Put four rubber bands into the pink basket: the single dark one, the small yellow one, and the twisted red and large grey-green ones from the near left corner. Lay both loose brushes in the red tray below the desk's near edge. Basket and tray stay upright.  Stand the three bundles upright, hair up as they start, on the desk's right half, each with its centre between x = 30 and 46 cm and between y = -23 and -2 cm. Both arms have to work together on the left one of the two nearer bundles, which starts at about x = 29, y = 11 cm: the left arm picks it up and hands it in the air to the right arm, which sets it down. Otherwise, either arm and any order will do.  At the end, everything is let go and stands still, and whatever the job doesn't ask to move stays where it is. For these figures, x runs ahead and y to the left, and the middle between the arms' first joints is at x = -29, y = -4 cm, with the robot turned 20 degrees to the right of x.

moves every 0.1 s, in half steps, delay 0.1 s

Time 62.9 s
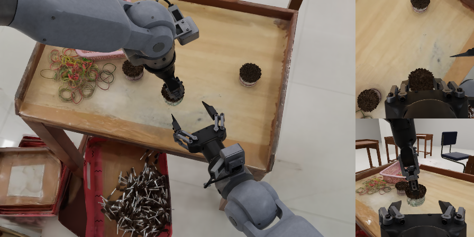C567 R509725354462534586591499541080e590674220 L502730364515599506543499410049e425597336

R482516538 L510496503
R487510528 L499498504e528472488
R491510522 L503496503e539464484
R491510522 L500494506
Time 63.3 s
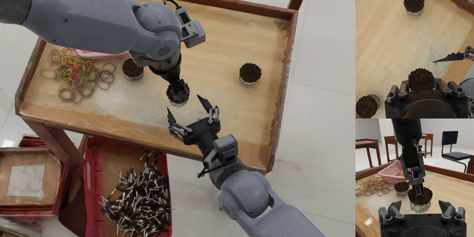C567 R507727359462535586591499541080e587676225 L505730364516599507540500408049e431594335

R487508522 L499496504
R492508518 L501498502e533474484
R493504511 L503496501e544466480
R495504510500500500494 L498496505
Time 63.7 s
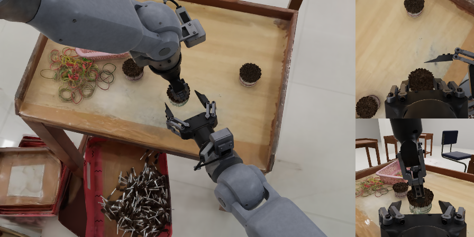C567 R505729363462535586591499541080e585677228 L505730364516598507540500408049e436589332

R493504511500500500494 L497498503
R492504513501500502489 Le533482484
R492504513501500502492 Le542476481
R493506511500500500495 L498498505
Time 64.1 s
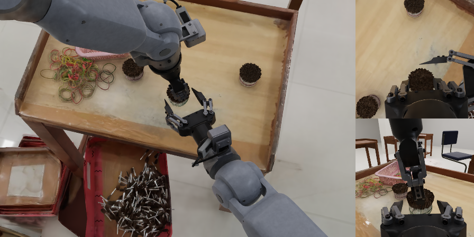C567 R504729365462534586591499541071e584678230 L505730364516599507540500408049e442586330

R493502505500500500487 L497500503
R496500501500500500487
R497500499500500500487
R497500499500500500487
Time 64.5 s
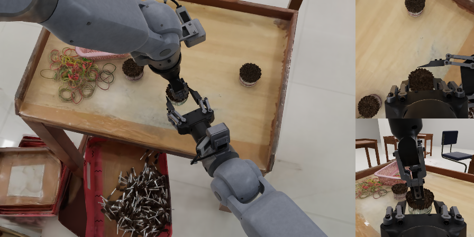C567 R503730366462534586591499541057e583678231 L504730364515599507540501408049e444585329

R498500501500500500487
R498500501500500500487
R497500499500500500487
R497500499500500500494
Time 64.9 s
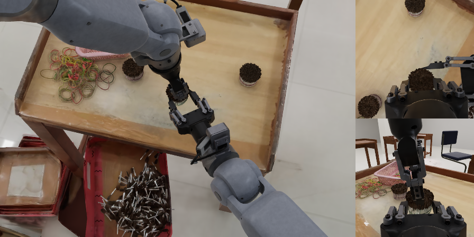C567 R504730367462534586591499540048e583678231 L504730364515599507540501408049e444584329

R497500499500500500494
R497500499500500500494
R497500499500500500504
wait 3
L500498500499500498522
